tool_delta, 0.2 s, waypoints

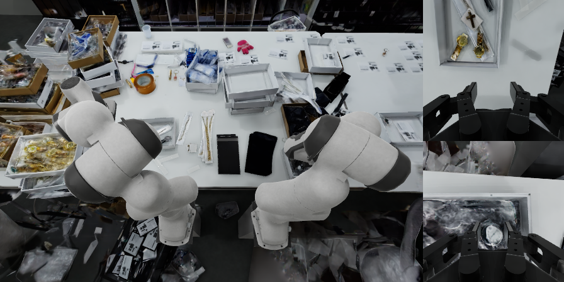R 454 1070 388, 1 98 -19, -100 0 -5, 35. L -496 892 520, 0 100 0, 11 0 -99, 50. Camera 1113, -1 89 45, 100 1 0

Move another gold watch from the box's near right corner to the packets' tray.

R499499489500500500465 L500500501500500500500
